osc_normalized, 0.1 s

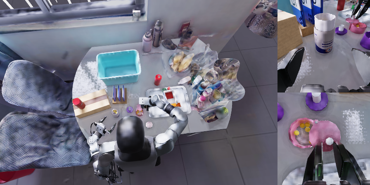R 287 -68 40, 4 56 -83, 100 -8 0, 15. L 193 165 56, 75 -62 -22, -64 -77 1, 78. Camera -21 -20 1068, 37 -2 -93, -8 -100 -1

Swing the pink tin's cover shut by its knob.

[-0.024, 0.001, 0.000, 0.015, -0.002, -0.073, 0.66, 0.000, 0.000, 0.000, 0.000, 0.000, 0.000, -0.92]
